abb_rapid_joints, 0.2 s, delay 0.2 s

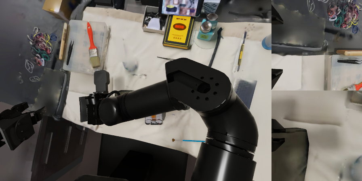R joints -74 -18 114 -117 -157 -11 -71, 250 40 26, 0 0 -100, 9 -100 0, 9. L joints 66 55 62 -146 110 68 38, 243 353 141, 45 -7 -89, -16 -99 0, 83. Camera 303 -205 721, 1 23 -97, 0 -97 -23
T_ROB_R: MoveAbsJ [-74.5,-17.6,113.9,-117.0,-156.9,-10.9,-71.0], vmax, fine, tool0;
T_ROB_R: g_MoveTo 8.7;
T_ROB_L: MoveAbsJ [65.7,54.9,62.4,-145.8,110.4,67.7,38.3], vmax, fine, tool0;
T_ROB_L: g_MoveTo 82.8;

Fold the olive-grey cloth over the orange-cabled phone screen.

T_ROB_R: MoveAbsJ [-77.7,-22.4,111.6,-125.6,-156.9,-13.5,-73.2], vmax, fine, tool0;
T_ROB_R: g_MoveTo 0.0;
T_ROB_L: g_MoveTo 82.6;
